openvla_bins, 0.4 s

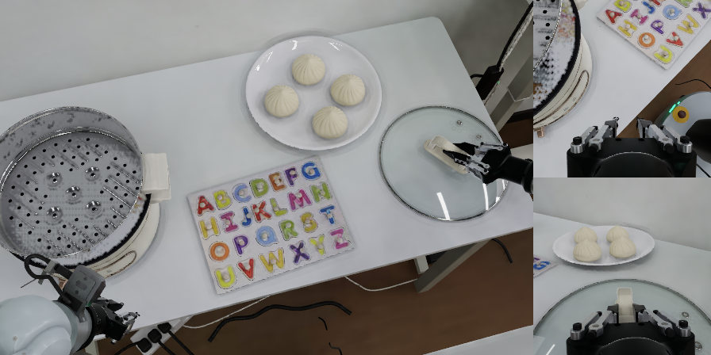R 393 -61 1145, -68 -32 66, 64 -69 32, 21. L -242 232 922, 15 15 98, 86 46 -21, 25. Camera 1071, 0 -42 -91

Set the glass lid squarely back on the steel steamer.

128 121 109 127 128 127 0 128 128 128 128 128 128 77
